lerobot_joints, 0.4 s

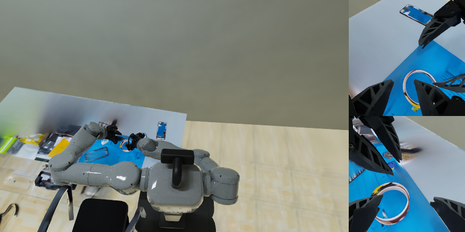R joints -51 -100 9 -72 56 32 -31, 363 328 86, 46 62 -63, 80 -60 0, 79. L joints 0 -3 30 -85 -48 4 -46, 380 400 105, 33 -47 -82, -82 -58 0, 33. Camera -191 7 1265, 55 2 -83, 6 -100 2
{"right_j1.pos": -50.6, "right_j2.pos": -100.4, "right_j3.pos": 8.6, "right_j4.pos": -71.7, "right_j5.pos": 56.0, "right_j6.pos": 32.4, "right_j7.pos": -30.8, "right_grip.pos": 100, "left_j1.pos": 0.3, "left_j2.pos": -2.7, "left_j3.pos": 29.8, "left_j4.pos": -85.3, "left_j5.pos": -48.3, "left_j6.pos": 4.3, "left_j7.pos": -46.0, "left_grip.pos": 41}

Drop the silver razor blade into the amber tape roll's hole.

{"right_j1.pos": -51.8, "right_j2.pos": -95.1, "right_j3.pos": 14.0, "right_j4.pos": -75.3, "right_j5.pos": 58.0, "right_j6.pos": 33.6, "right_j7.pos": -32.0, "right_grip.pos": 100, "left_j1.pos": 0.3, "left_j2.pos": -2.7, "left_j3.pos": 29.8, "left_j4.pos": -85.3, "left_j5.pos": -48.3, "left_j6.pos": 4.3, "left_j7.pos": -46.0, "left_grip.pos": 42}
